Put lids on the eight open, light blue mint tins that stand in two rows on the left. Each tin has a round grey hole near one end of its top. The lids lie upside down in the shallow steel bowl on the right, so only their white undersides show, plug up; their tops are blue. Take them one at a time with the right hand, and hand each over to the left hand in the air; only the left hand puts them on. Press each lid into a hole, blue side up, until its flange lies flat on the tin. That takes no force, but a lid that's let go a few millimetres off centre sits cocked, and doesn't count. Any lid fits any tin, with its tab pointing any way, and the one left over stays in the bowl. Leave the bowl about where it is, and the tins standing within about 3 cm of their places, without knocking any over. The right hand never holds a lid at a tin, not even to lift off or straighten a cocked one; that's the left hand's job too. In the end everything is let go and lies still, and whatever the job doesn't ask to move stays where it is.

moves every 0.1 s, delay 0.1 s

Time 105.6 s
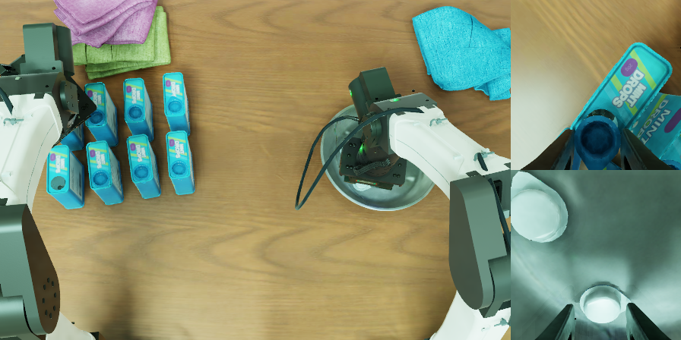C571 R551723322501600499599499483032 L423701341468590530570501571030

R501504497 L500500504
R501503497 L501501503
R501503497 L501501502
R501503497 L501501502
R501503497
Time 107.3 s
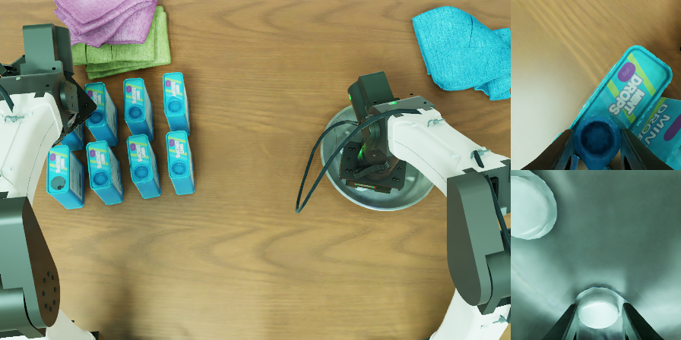C571 R551725321502600497598498483027 L423703342469590531570500571030

R501503499 L497500501
R500502500499500500483 L498501502
R500500500499500500483 L498501502
R501500500499500500492
R501501500499500500494
R501501500499500500494
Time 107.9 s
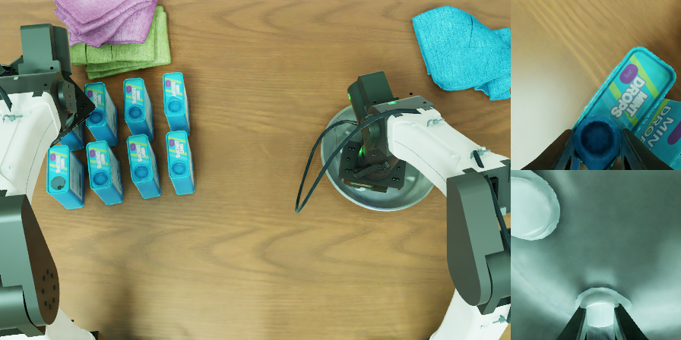C571 R551725321502600497598498483016 L423703342469590530570500571030

R501501500499500500494
hold
hold
hold
hold
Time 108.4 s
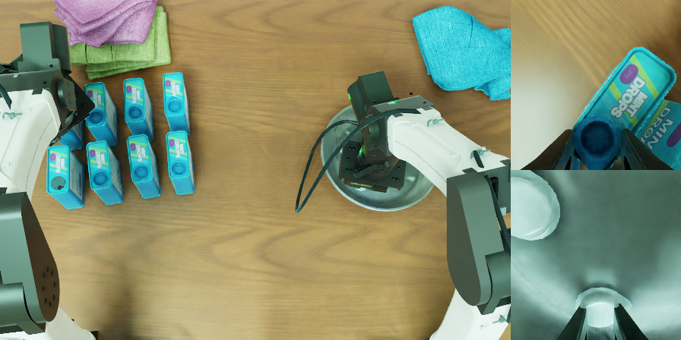C571 R551725321502600497598498483016 L422703342469590530570500571030

hold
R500495502501500500490 L500500500500500500515
R499489504503500501490 L500500500500500500515
R497477507508499503504 L500499500500500500510
R494465510513499506500
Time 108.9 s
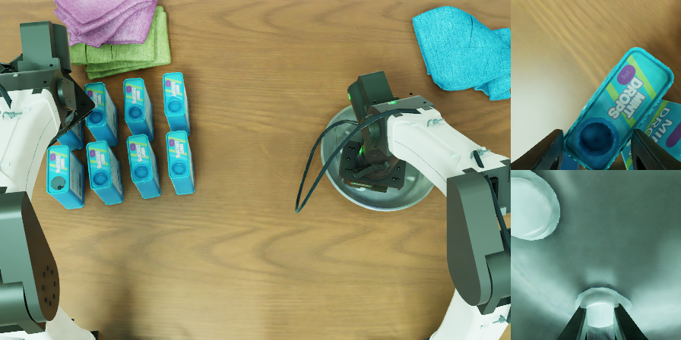C571 R551725321501600497598498483016 L422703343470590530570500571043

R488455510519497512490 L500491500503500501500
R481450510523494517490 L500484501505500501500
R474454502524490523504 L503476500508500500500
R469459496524486526500 L505467500512500499500
R463459490526481529490 L514465496518499493500
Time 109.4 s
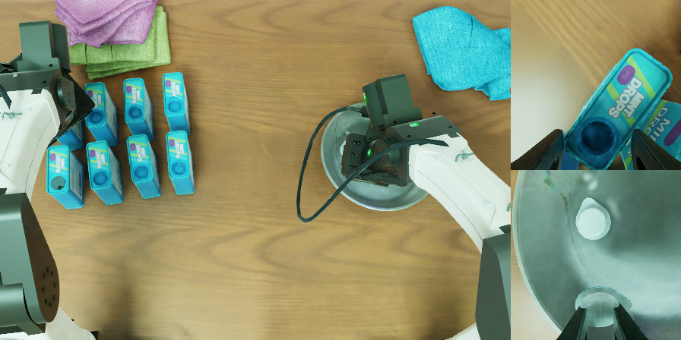C571 R546713324486596524598517489016 L423702343470590531571499571043

R460456488528477530490 L523469492522498487500
R458452485532472530504 L536475485526497478500
R456451483534469529500 L546477482528498472500
R455451480536464527500 L557476478530501464500
R455451477538462524490 L565475476531504459500
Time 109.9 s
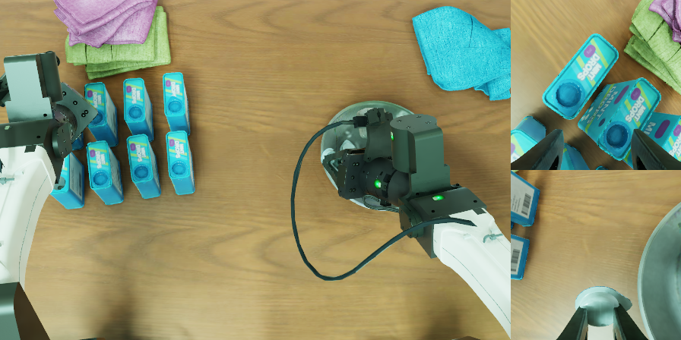C571 R532699323445565552583546531016 L431692339486580558566464566043

R456453474539460520490 L572475473529510455500
R458455471538459517504 L577476470526516453500
R461463471536460513500 L580477468522523453500
R464471471533461510500 L581478465518528454500
R469476471529465507490 L579480463512534459500
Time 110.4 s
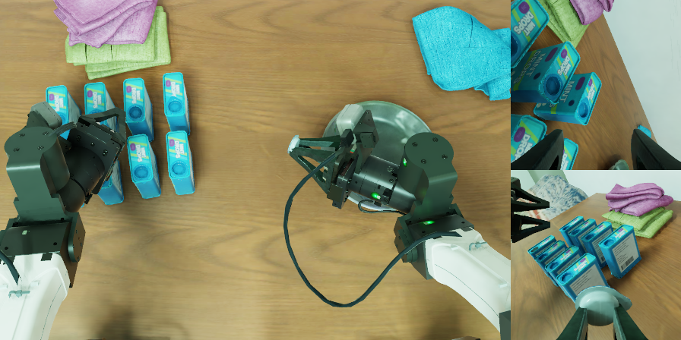C571 R516681321412517544547528584016 L454681331529542586539413529043

R473477474526469505490 L575483460507537464500
R479476482522475504504 L568485462504538470500
R484477488519481503500 L561492463500538476500
R491482491513487502500 L554497466496533483500
R495485493509491501490 L550499468495528488500
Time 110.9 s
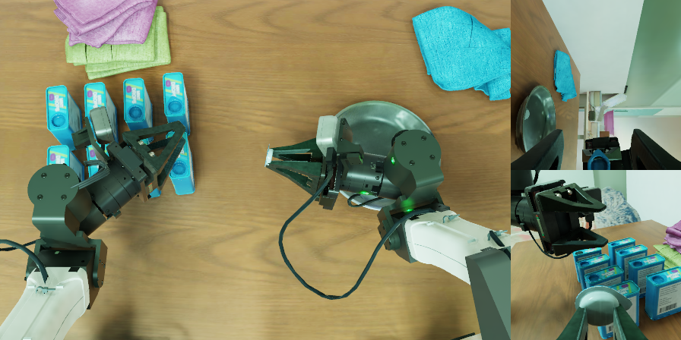C571 R508676315402503518518507598016 L479672322573506568508400500043

R496487496507494501490 L542498474496519492500
R497487498507495501504 L534500481496511495500
R497487499506496501500 L525499487497505497500
R497487500506496501500 L518498492
R498490499505497501490 L509497497
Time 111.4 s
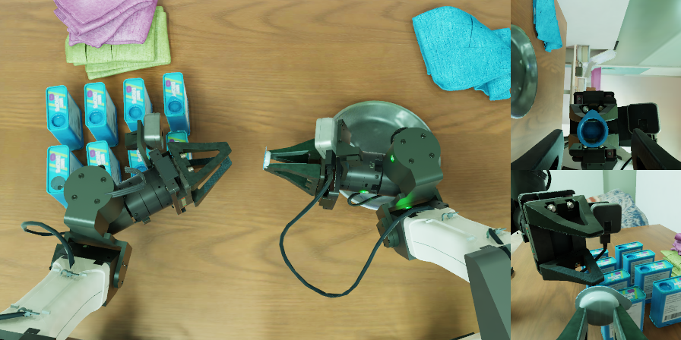C571 R507675314401502514514503599016 L494672315587502550501400503043

R499493498503498500490 L504497498
R499496499502499500504 L502496498
R500496500 L502496497
R500496500 L503496497
R500497500501501500490 L503496496
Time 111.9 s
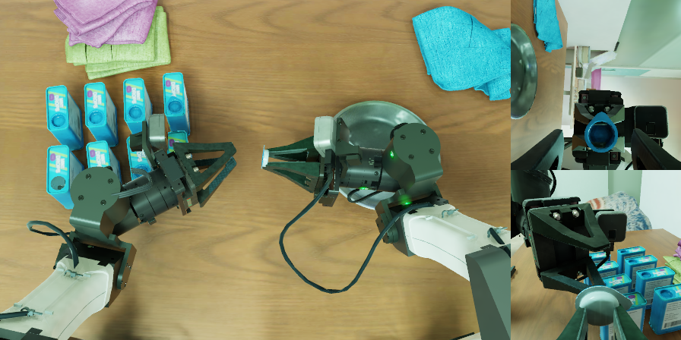C571 R507674314401502511511500599016 L495672315586503550501400504043

R500497500 L502497497
R500497500500501500504 L500498497
L500498497
L500498498
R500500501500500500490 L500498499
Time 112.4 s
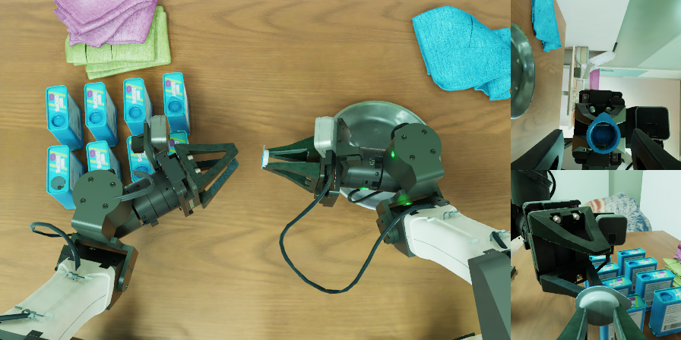C571 R507673314401501511511499599016 L495672315586502551500400504043

hold
R501500501500500500504
R500501500
R500501500 L505499499
R501501500500500500490 L509499498
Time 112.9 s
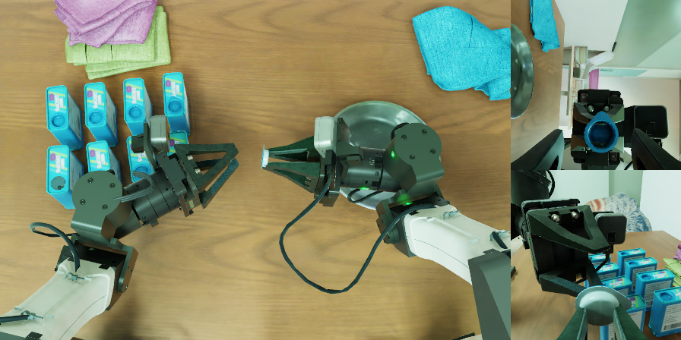C571 R507673314401501511511499599016 L496672315586501551500400503043

R500501500 L517498498
R500501500500500500504 L521498499
L519497501
L515497505
R500501500499500500490 L508497508500497500500
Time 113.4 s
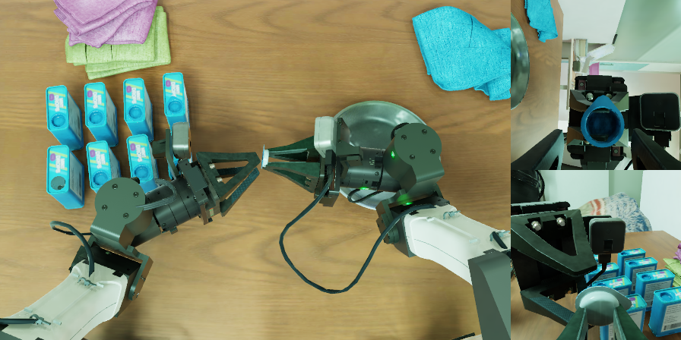C571 R507673314401501511511499599016 L503672311588501548500400503043

L503497509
R500501500500500500504 L501497509
L502496508
L502497507
R500501500500500500490 L502496507
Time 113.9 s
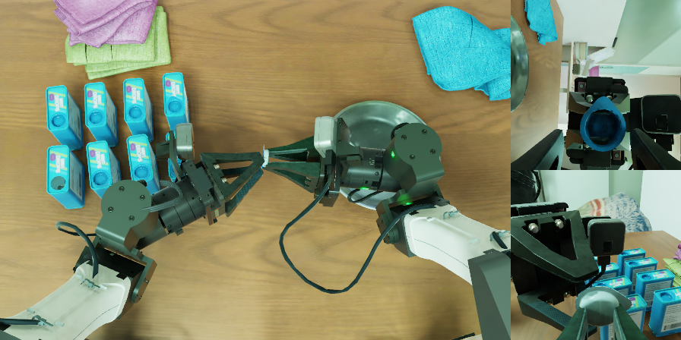C571 R507673314401501511511499599016 L504671312587501550500400503043

L502498506
R501501500499500500504 L501499504
hold
hold
R500501500499500500490
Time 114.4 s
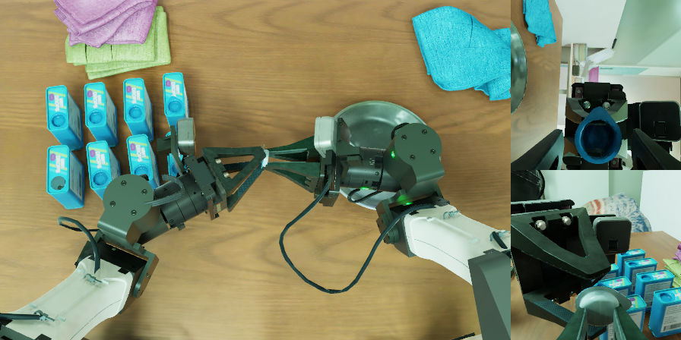C571 R507673314401501511511499599016 L505671313586501550500400503043

L500500500500500500477
R500501500499500500504 L500500500500500500477
L500500500500500500489
L500500500500500500491
R500501500499500500490 L500500500500500500491
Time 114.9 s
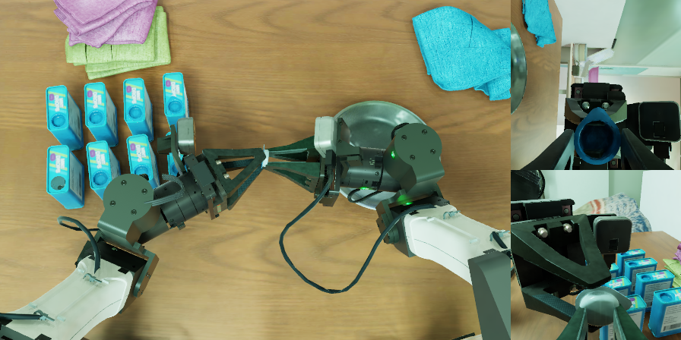C571 R507673314401501511511499599016 L505671313586501550500400503030

L500500500500500500491
R500501500500500500517
R500501500500500500517
R500501500500500500513
hold
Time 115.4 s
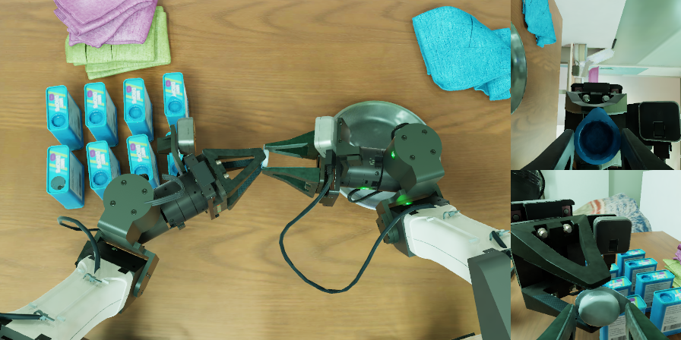C571 R507673314401501511511499599031 L505671313586501550500400503030

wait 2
R505501500 L496500500
R509501499 L491501501500499501490
R520501497499505498500 L475504501497493505490
R531502496498509497500 L458505501496487508490
R539499494499515495500 L442501498497479516490
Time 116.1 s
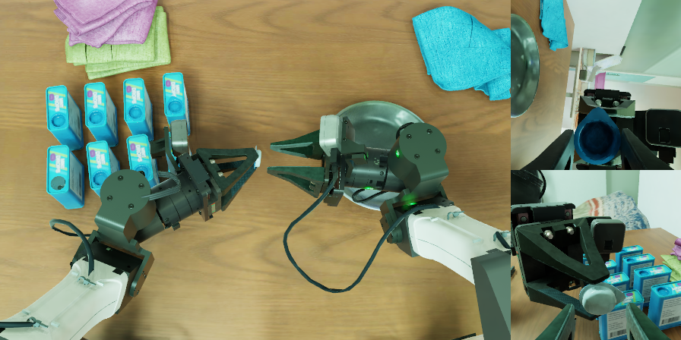C571 R510674314401503514514503599032 L500674315583509554503401511030

R542495494501518493500 L433507497495473524490
R541496495502522490500 L427508499494470535490
R539496498504524487500 L423501507495470544490
R538499500504524484500 L418500510492476553490
R538500502503523481500 L412505510486480559490
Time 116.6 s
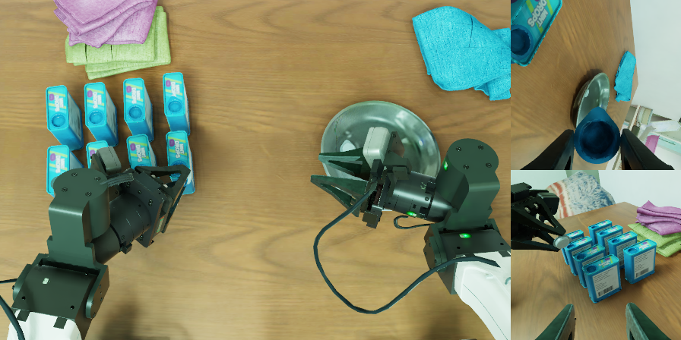C571 R526674310408517536538511592032 L475681310550554568532416544030

R535499505504519481500 L413508509481488560490
R532491509507516481500 L414512507476494559490
R524487510509511485500 L422512504475499552490
R517489508508507489500 L429509502476503545490
R510490506507504493500 L444508500483502533490
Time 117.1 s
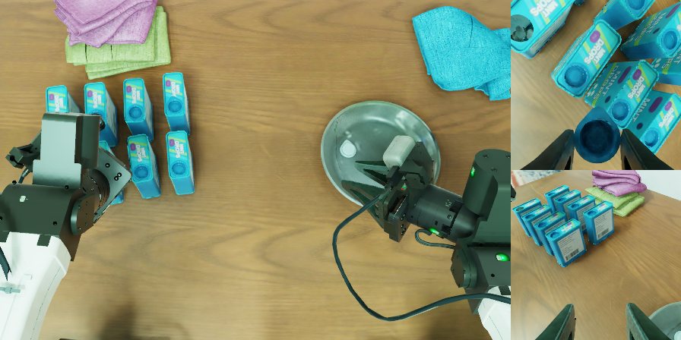C571 R537676309423537552558507581032 L446688311491590542566474571030

R507491504506503495500 L457508499489501523490
R505490503505502497500 L469507497494499514490
R504490502505501497500 L476507497497497508490
R503490502504501498500 L483507497499498505490
R503490502504501498500 L487508497499498503490
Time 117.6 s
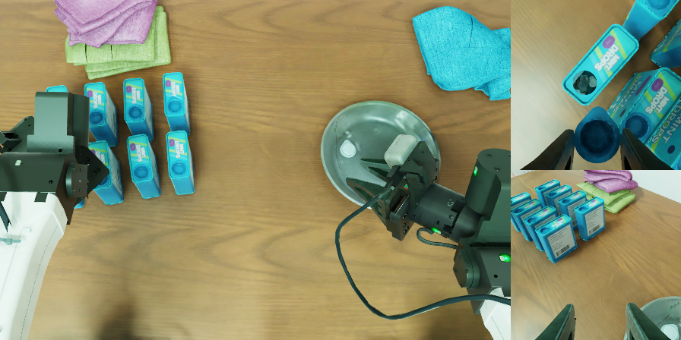C571 R538676310426539555560503580032 L433691312471591531568497573030

R503491502504501499500 L491509495498499503490
R502496501 L493510494497499502490
L494510493497500502490
L494510493497500502490
L495509493497500502490
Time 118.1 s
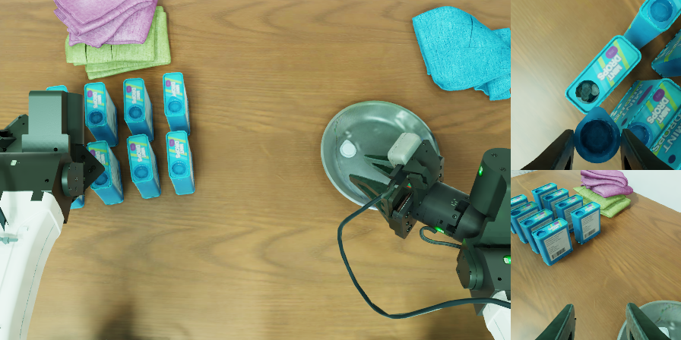C571 R539674311427538557561499579032 L432691312470590531567497574030

L495509494497500502490
L496506495
L497504497
L498502499
hold
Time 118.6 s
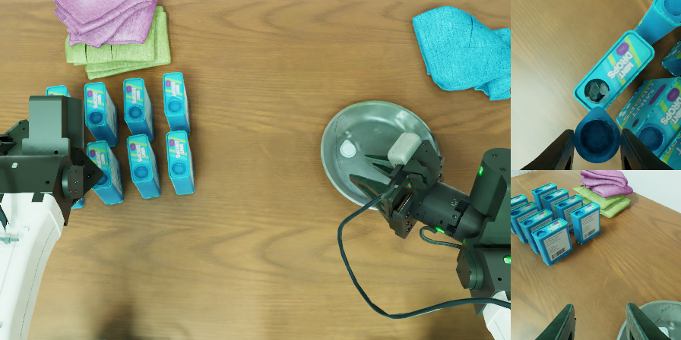C571 R539674311427538557561499579032 L431693311468590529567500574030

hold
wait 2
L499503502
L497506503
L494513505501500500490
L492517507
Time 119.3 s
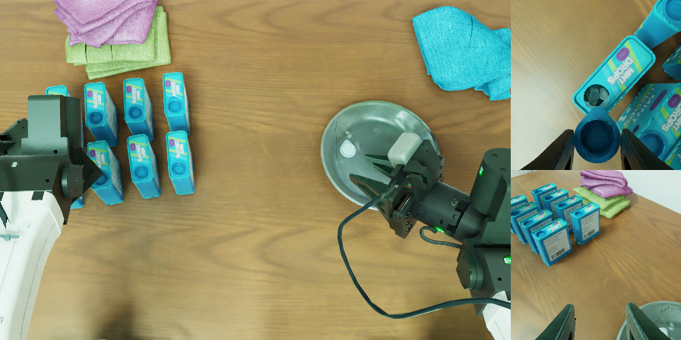C571 R539673311427537557561499579032 L430694312468590530567499574030

L492519506
L494519506499502499490
L497514504
L500509502
L503504501
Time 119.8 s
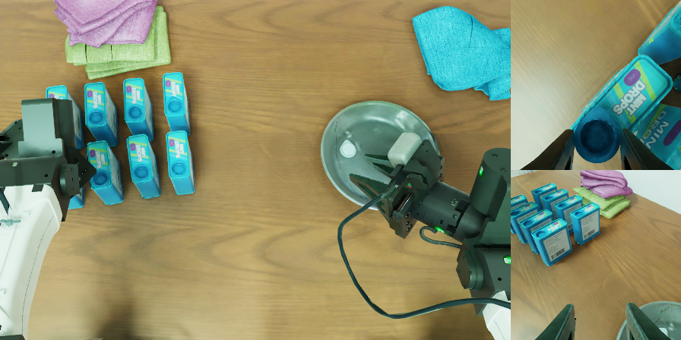C571 R539673311427537557561499579032 L426700315466589530566500575030

L504502501
L504502501
L504502501
L504502500
L504501500
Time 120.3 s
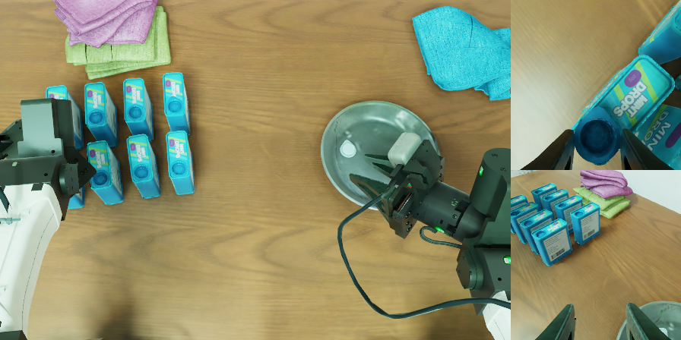C571 R539673311427537557561499579032 L426701315466589530567500574030

L503501500
hold
hold
hold
hold
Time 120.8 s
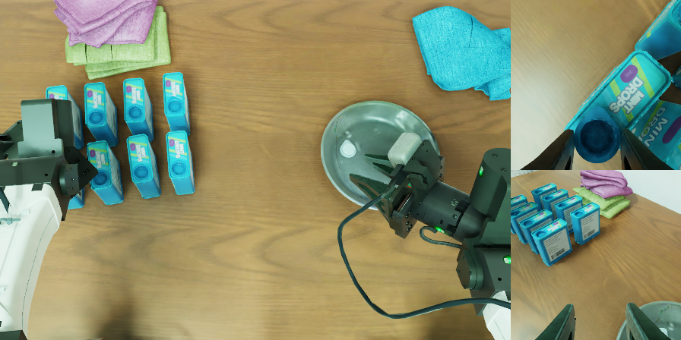C571 R539673311427537557561499579032 L426701315468590531568499574030

L500503500
L500507499498500500490
L500508498497500500490
L500507499497500500490
L500504499
L500504499
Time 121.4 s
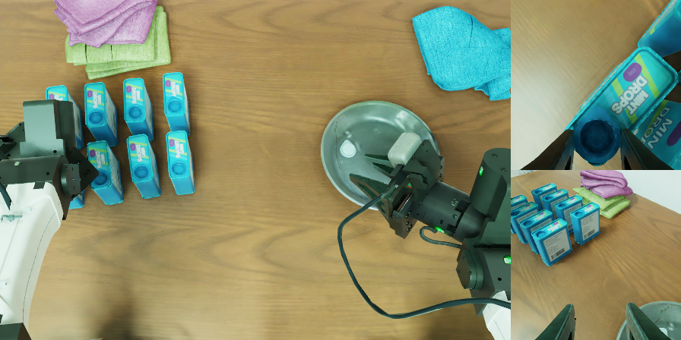C571 R539673311427537557561499579032 L426703315468590529568500574030

L499502500
L498500502499500500490
L498501502
L498502502
L499502502
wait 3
L499501501499500500515
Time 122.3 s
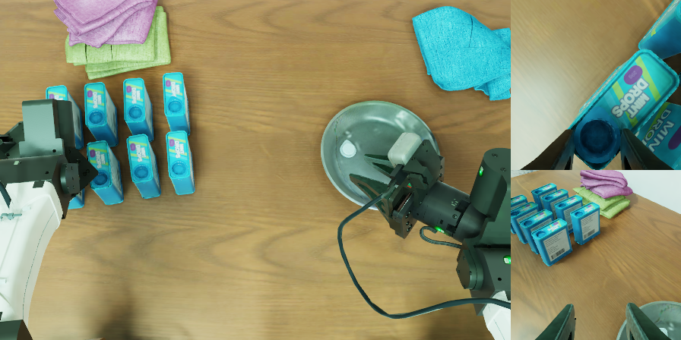C571 R539673311427537557561499579032 L426703315468590529568500574030

L500500501499500500515
L500500500499500500510
hold
hold
hold
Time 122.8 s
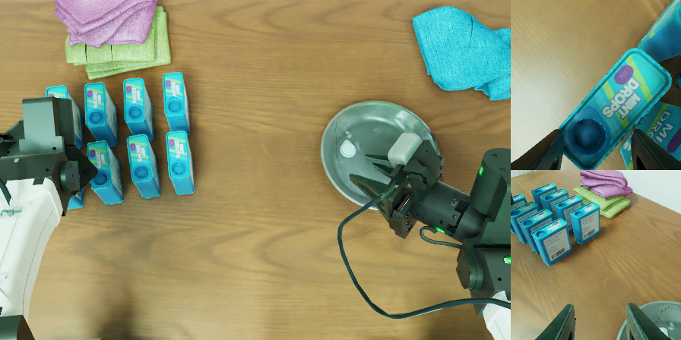C571 R539674311427537557561499579032 L426703316468590529568500573043

hold
L500499499
L500491501504499500500
L500484502507499501500
L503473501510501502500
L505463501513503502500
L517456494514510504500
L527454488512516506500
